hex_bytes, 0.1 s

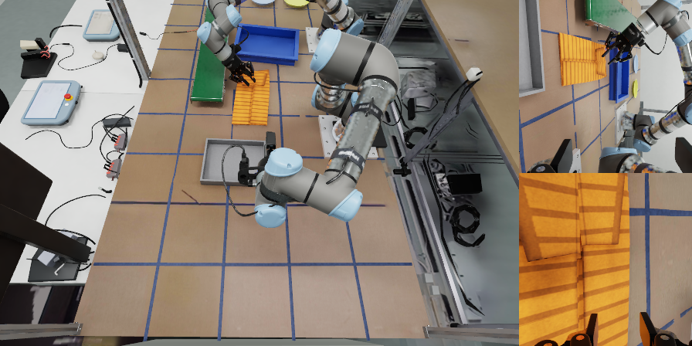R -5 938 1056, 65 76 -7, 76 -65 -3, 40. L 60 716 515, 0 34 94, 0 -94 34, 88. Camera 1027, 4 87 49, 100 -4 0

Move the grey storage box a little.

84C82E78C81C7C47F18D7800800800800800800000
